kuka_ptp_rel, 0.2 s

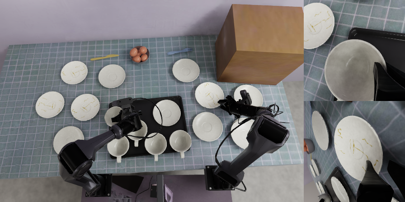R joints -37 111 -49 70 53 -46, 347 -365 40, 52 49 -70, -52 -47 -71, 31. L joints -50 98 -61 44 61 -83, 309 145 81, 45 30 -84, 26 -95 -20, 7. Camera -7 5 1033, 37 0 -93, -5 -100 -2

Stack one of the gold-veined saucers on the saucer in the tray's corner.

R: PTP_REL {A1 0.56, A2 0.62, A3 0.34, A4 1.25, A5 -0.69, A6 -1.05}
R: GRIP(30.7)
L: PTP_REL {A1 0.10, A2 0.48, A3 0.85, A4 0.60, A5 -1.16, A6 -0.92}
L: GRIP(0.0)
